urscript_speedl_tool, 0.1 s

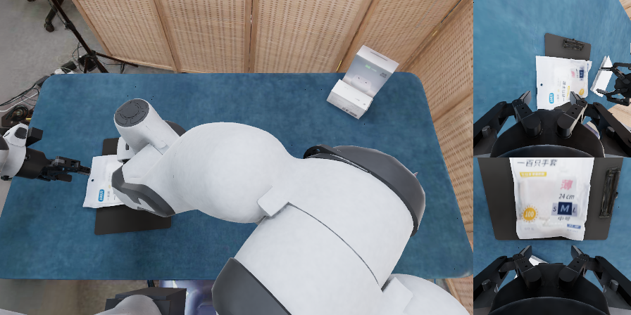R -203 781 274, 0 100 -1, -9 1 100, 85. L -461 758 253, 50 86 4, 86 -50 7, 85. Camera 837, 0 93 38, 100 0 0

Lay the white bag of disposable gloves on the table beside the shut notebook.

speedl(in_tool([-0.008, -0.005, 0.012, 0.00, 0.00, 0.00]), a=5) # right
rq_move(1) # right
speedl(in_tool([0.000, 0.001, 0.017, 0.00, 0.00, 0.00]), a=5) # left
rq_move(1) # left
